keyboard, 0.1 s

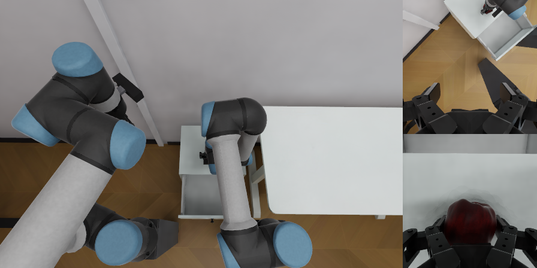R 63 1260 396, 0 100 0, -100 0 0, 61. L -231 582 279, 1 100 -2, 73 -2 -68, 85. Camera 983, 1 91 41, 100 -1 0

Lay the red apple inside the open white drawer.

R> r8 x40
